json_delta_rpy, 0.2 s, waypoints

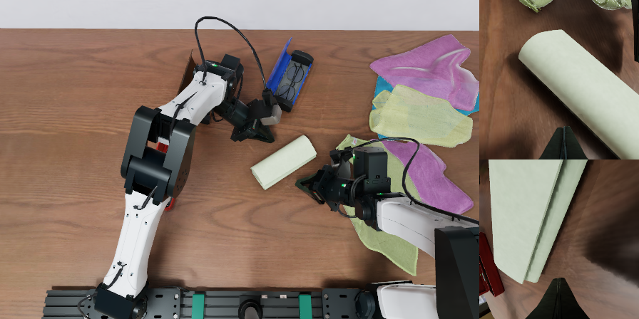R 274 -124 38, 36 65 -67, -35 -57 -74, 0. L 388 -49 46, -33 -76 -57, -95 25 21, 0. Camera 60 33 796, 34 -1 -94, 0 -100 1

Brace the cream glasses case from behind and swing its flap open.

{"right": {"position": {"x": 12.3, "y": 6.9, "z": -9.2}, "rotation": {"roll": -0.1, "pitch": -0.2, "yaw": 0.3}}, "left": {"position": {"x": -9.0, "y": -3.9, "z": -15.8}, "rotation": {"roll": 1.1, "pitch": 2.4, "yaw": 1.4}}}
